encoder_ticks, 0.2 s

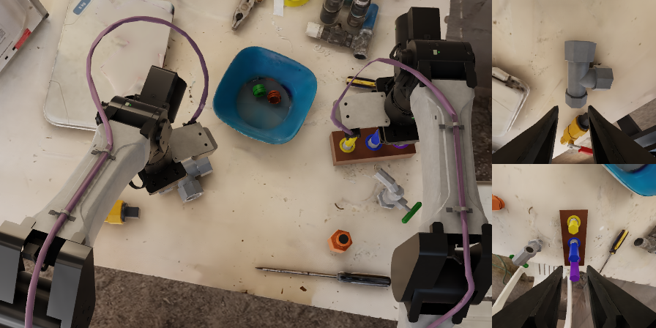R joints 8 136 131 -85 1 -98, 454 -170 125, 0 -1 -100, 96 27 0, 33. L joints -7 107 74 -58 -1 44, 330 191 73, -2 1 -100, -78 -62 0, 40. Camera 142 12 990, 23 4 -97, 17 -99 0
2134,3594,3534,1082,2054,934,33,1963,3264,2891,1388,2038,2552,40

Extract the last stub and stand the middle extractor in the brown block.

2134,3594,3534,1082,2054,934,33,1973,3232,2861,1394,2048,2595,40
